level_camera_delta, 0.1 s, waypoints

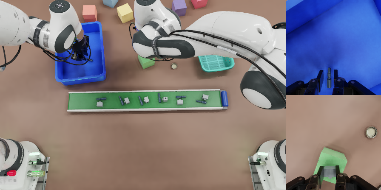R 1 954 547, 0 100 0, 70 0 -72, 24. L -299 1003 566, 0 100 0, 36 0 93, 22. Camera 1038, -2 94 34, 100 2 0

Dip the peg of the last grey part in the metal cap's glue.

R500497498500501500476 L500500500500500500501
